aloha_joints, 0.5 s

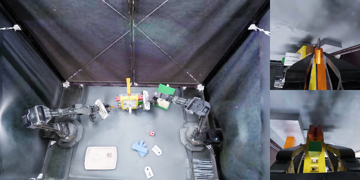R joints -41 15 22 -125 -35 -89, 227 -35 72, -5 64 -77, -99 -11 -2, 42. L joints 30 -11 55 22 7 156, 188 161 84, 35 -53 -77, 84 54 1, 14. Camera -241 -32 1236, 45 1 -89, 2 -100 0
[0.517, -0.193, 0.959, 0.377, 0.123, 2.724, 0.23, -0.710, 0.263, 0.384, -2.183, -0.608, -1.546, 0.70]

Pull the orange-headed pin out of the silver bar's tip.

[0.412, -0.015, 0.607, 0.040, 0.968, 2.827, 0.00, -0.710, 0.263, 0.384, -2.183, -0.608, -1.546, 0.00]
